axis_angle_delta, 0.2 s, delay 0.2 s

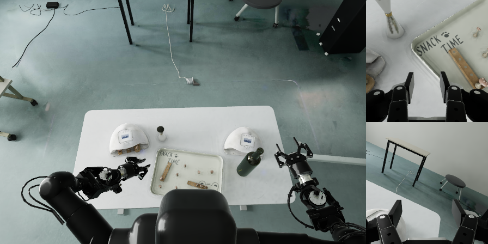R 413 -450 303, 97 20 -17, 24 -90 37, 74. L 373 203 90, 51 -55 -66, -73 -68 0, 38. Camera 13 0 1235, 47 1 -88, 2 -100 0

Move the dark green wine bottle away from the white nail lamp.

right position: -7.9 7.1 -0.6; rotation: 0.68 0.50 0.54 20.2; gripper: 6.9
left position: -5.9 2.4 0.2; rotation: 0.58 0.49 -0.65 11.1; gripper: 3.1
